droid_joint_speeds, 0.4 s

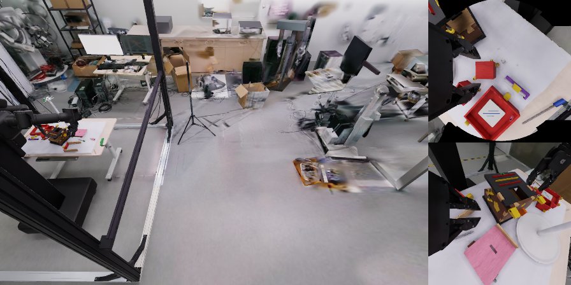R joints -61 -54 94 -91 -75 41 24, 356 -161 69, -10 55 -83, 67 -58 -46, 23. L joints -76 28 -105 -76 -91 -62 -9, 421 171 61, 0 0 -100, 74 68 0, 76. Camera -1253 -1711 1713, 67 -1 -74, -2 -100 0

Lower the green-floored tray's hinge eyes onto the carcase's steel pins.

[0.00, 0.00, 0.00, 0.00, 0.00, 0.00, 0.00, 0.78, 0.04, -0.03, -0.02, 0.05, -0.03, 0.04, 0.02, 0.31]
